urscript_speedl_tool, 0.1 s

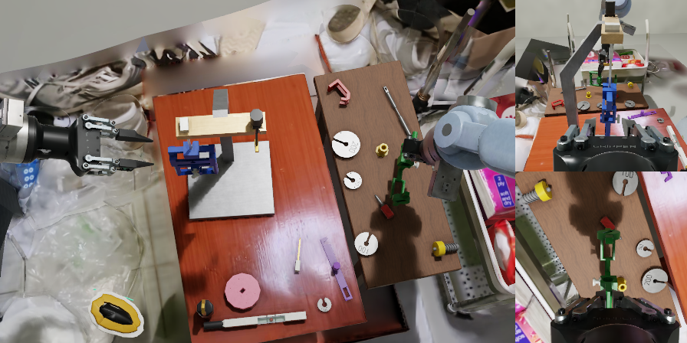R 289 1240 415, -7 97 23, -97 -12 21, 9. L -176 1044 358, 87 50 6, 8 0 -100, 38. Camera 1352, 0 95 30, 100 0 0

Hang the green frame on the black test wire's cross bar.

speedl(in_tool([0.035, 0.070, -0.017, -0.29, 0.15, 0.58]), a=5) # right
rq_move(255) # right
speedl(in_tool([0.000, 0.000, 0.000, 0.00, 0.00, 0.00]), a=5) # left
rq_move(162) # left
